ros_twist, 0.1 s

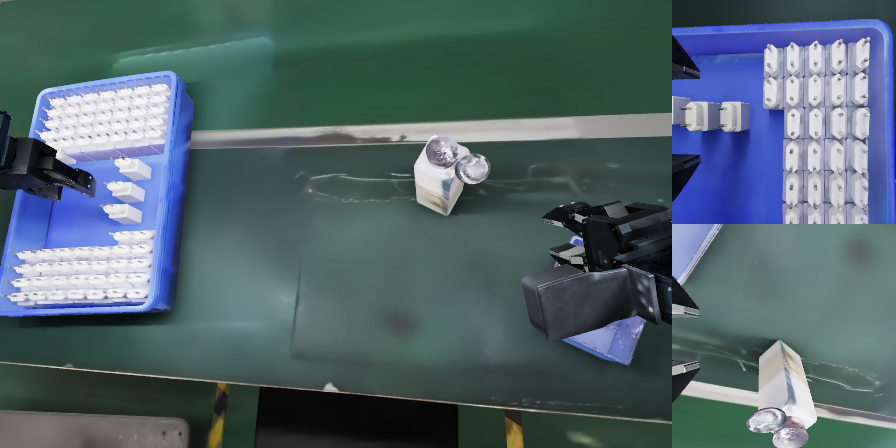R 297 -354 196, 41 31 -86, 85 22 48, 34. L 379 352 172, 0 0 -100, -6 100 0, 57. Camera 160 -194 715, 28 20 -94, 5 -98 -19

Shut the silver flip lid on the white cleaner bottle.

right_twist: {linear: {x: 0.067, y: 0.065, z: 0.035}, angular: {x: 0.11, y: -0.38, z: 0.54}}
right_gripper: {position: 0.034}
left_twist: {linear: {x: 0.000, y: 0.000, z: 0.000}, angular: {x: 0.00, y: 0.00, z: 0.00}}
left_gripper: {position: 0.058}
